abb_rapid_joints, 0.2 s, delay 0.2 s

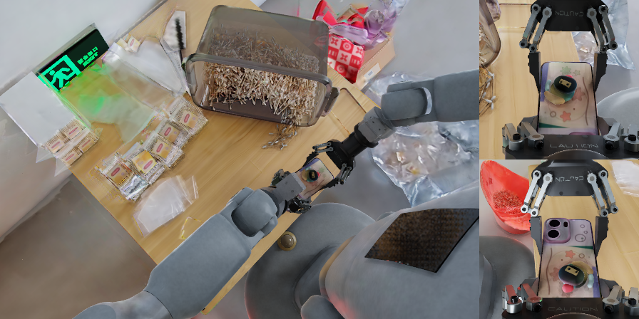R joints -72 30 -9 100 11 4 -34, 221 -146 61, 13 69 -71, 98 -18 0, 75. L joints 2 -62 85 -99 -39 24 9, 228 -104 62, -10 -57 -82, -99 17 0, 76. Camera 220 135 994, 18 -19 -97, -71 -70 0
T_ROB_R: MoveAbsJ [-72.0,29.6,-8.6,99.6,10.6,3.7,-34.0], vmax, fine, tool0;
T_ROB_R: g_MoveTo 75.2;
T_ROB_L: MoveAbsJ [2.2,-61.8,84.6,-98.6,-38.5,23.8,9.3], vmax, fine, tool0;
T_ROB_L: g_MoveTo 76.0;

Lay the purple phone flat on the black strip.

T_ROB_R: MoveAbsJ [-71.9,29.7,-8.6,99.5,10.6,4.0,-34.1], vmax, fine, tool0;
T_ROB_R: g_MoveTo 100.8;
T_ROB_L: MoveAbsJ [2.2,-61.8,84.7,-98.5,-38.5,23.8,9.3], vmax, fine, tool0;
T_ROB_L: g_MoveTo 57.9;
